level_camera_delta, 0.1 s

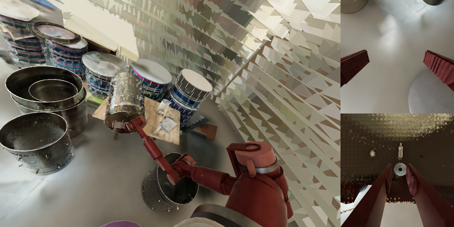R -35 814 604, -16 78 60, 97 1 25, 22. L -371 961 -211, -21 94 28, 74 -3 67, 92. Base. Head -48 55. Camera 854, 30 63 71, 90 -43 0

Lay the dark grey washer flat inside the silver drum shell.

R500503500500500500498 L500500500500500500500 B500500500
